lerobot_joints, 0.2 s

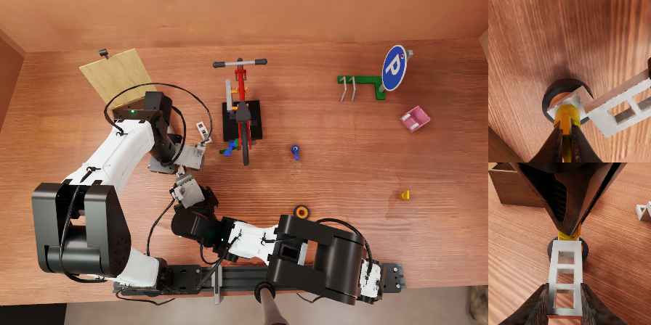R joints 74 121 57 32 37 22, 241 194 60, 78 47 -42, 51 -86 -1, 22. L joints -4 101 65 -54 1 96, 303 229 64, 1 -1 -100, -99 16 -1, 8. Camera 60 23 786, 32 2 -95, -1 -100 -2
{"right_j1.pos": 73.9, "right_j2.pos": 121.2, "right_j3.pos": 57.2, "right_j4.pos": 31.8, "right_j5.pos": 37.3, "right_j6.pos": 21.5, "right_grip.pos": 24, "left_j1.pos": -3.5, "left_j2.pos": 101.2, "left_j3.pos": 64.9, "left_j4.pos": -53.8, "left_j5.pos": 1.2, "left_j6.pos": 95.8, "left_grip.pos": 9}

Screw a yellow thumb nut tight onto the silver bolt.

{"right_j1.pos": 74.2, "right_j2.pos": 121.3, "right_j3.pos": 57.2, "right_j4.pos": 32.0, "right_j5.pos": 37.2, "right_j6.pos": 20.7, "right_grip.pos": 17, "left_j1.pos": -3.4, "left_j2.pos": 101.2, "left_j3.pos": 64.7, "left_j4.pos": -53.8, "left_j5.pos": 0.8, "left_j6.pos": 99.4, "left_grip.pos": 0}
